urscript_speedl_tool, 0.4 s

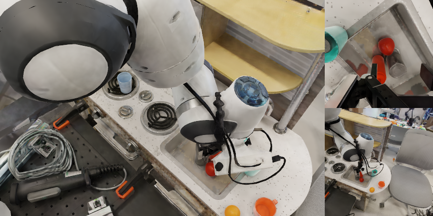R 154 780 385, -4 100 9, -99 -3 -17, 67. Camera 856, 0 82 58, 100 0 0

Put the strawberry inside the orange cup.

speedl(in_tool([-0.007, -0.006, 0.013, -0.01, -0.01, -0.06]), a=5)
rq_move(62)
